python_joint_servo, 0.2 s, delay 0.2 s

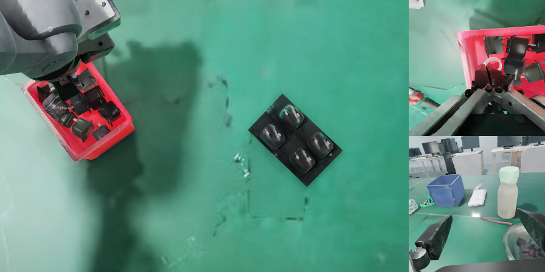R joints -98 65 74 134 39 -34 -25, 418 -339 199, 93 24 -26, 25 -97 -1, 88. L joints 106 79 -48 -111 -116 32 -1, 430 204 42, 15 15 -98, -84 -51 -20, 3. Camera 146 -29 856, 24 3 -97, 1 -100 -3
right.servo_j([-1.712, 1.134, 1.287, 2.346, 0.681, -0.586, -0.434])
right.gripper.move(0.088)
left.servo_j([1.850, 1.382, -0.845, -1.946, -2.033, 0.556, -0.022])
left.gripper.move(0.003)

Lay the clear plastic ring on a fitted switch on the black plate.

left.servo_j([1.822, 1.378, -0.847, -1.953, -2.020, 0.567, 0.001])
left.gripper.move(0.000)
